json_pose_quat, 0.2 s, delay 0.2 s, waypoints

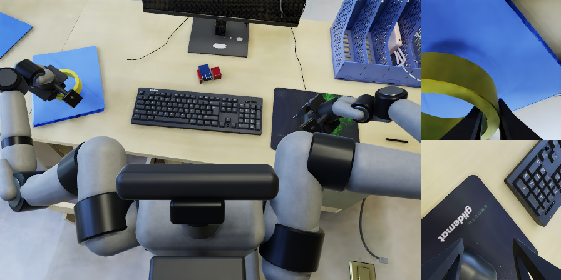R 333 -291 100, 14 47 -87, 70 58 43, 50. L 469 486 64, 20 23 -95, -85 52 -5, 15. Camera -113 -9 859, 46 -1 -89, -1 -100 1
{"right": {"position": [0.333, -0.291, 0.100], "rotation": [0.030, -0.384, -0.887, -0.253], "gripper": 0.050}, "left": {"position": [0.469, 0.486, 0.064], "rotation": [0.145, -0.488, 0.859, 0.054], "gripper": 0.015}}

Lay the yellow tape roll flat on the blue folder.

{"right": {"rotation": [0.030, -0.385, -0.888, -0.251]}, "left": {"position": [0.494, 0.493, 0.047], "rotation": [0.153, -0.490, 0.856, 0.059], "gripper": 0.000}}
